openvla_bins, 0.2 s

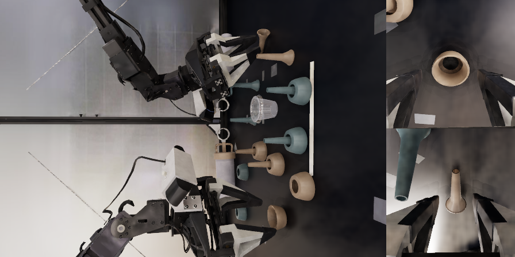R 109 -151 484, 91 -32 -25, -9 -76 65, 32. L 107 138 411, 99 -2 14, 13 51 -85, 53. Camera 198, -99 0 -14

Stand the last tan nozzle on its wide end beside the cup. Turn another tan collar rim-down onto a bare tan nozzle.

132 129 129 128 128 128 142 132 128 128 128 128 128 235
